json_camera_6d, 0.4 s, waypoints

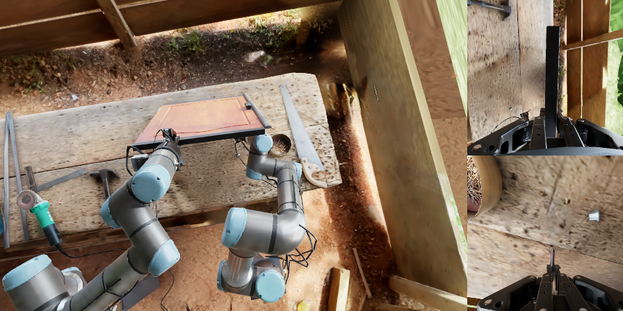R 47 -113 1462, -23 -20 95, -88 47 -11, 7. L -179 -42 941, 1 -35 94, -11 -93 -35, 20. Camera 1457, 0 -25 -97
{"right": {"position": [0.047, -0.113, 1.462], "rotation": [0.420, 0.861, 0.286, -0.878, 0.465, -0.112], "gripper": 0.007}, "left": {"position": [-0.179, -0.042, 0.941], "rotation": [-0.993, 0.104, 0.050, -0.115, -0.931, -0.345], "gripper": 0.020}}

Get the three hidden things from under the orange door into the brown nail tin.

{"right": {"position": [0.215, -0.070, 1.433], "rotation": [0.412, 0.860, 0.301, -0.879, 0.462, -0.116], "gripper": 0.000}, "left": {"position": [-0.179, -0.042, 0.941], "rotation": [-0.994, 0.105, 0.042, -0.113, -0.928, -0.355], "gripper": 0.000}}
